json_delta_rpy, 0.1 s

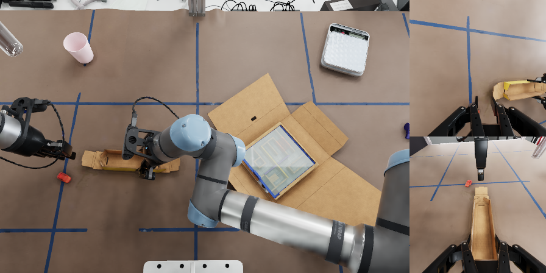R 396 163 19, 2 54 -84, 100 -5 -1, 56. L 405 370 53, -2 -29 -96, -5 -95 29, 35. Camera 189 -20 792, 35 -1 -94, -1 -100 1

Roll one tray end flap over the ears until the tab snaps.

{"right": {"grip": 0.63}, "left": {"position": {"x": -0.4, "y": -0.7, "z": -4.4}, "grip": 0.39}}
